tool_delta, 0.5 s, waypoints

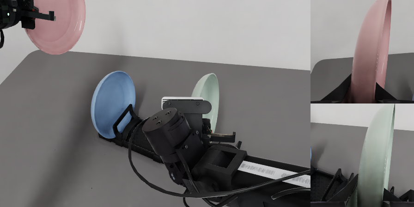R 77 422 363, 15 41 90, 99 -8 -12, 10. L -274 255 539, 10 41 91, 99 8 -15, 10. Camera 632, 0 71 70, 100 0 0

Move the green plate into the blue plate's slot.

R461507514499503500490 L499500500500500499490
